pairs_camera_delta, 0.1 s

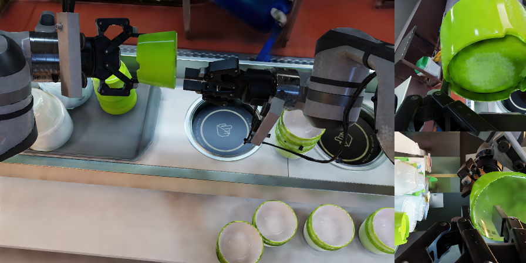R -16 -106 688, -99 -9 -8, 12 -47 -87, 36. L -96 -148 678, 90 -8 43, -5 96 28, 84. Camera 961, 0 -48 -88

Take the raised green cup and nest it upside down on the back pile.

R: position x=+44 y=+34 z=+7 rotation rx=-0.7 ry=+7.8 rz=-3.8 grip=-1 | L: position x=-47 y=-17 z=+12 rotation rx=-2.4 ry=-13.0 rz=+5.1 grip=-39
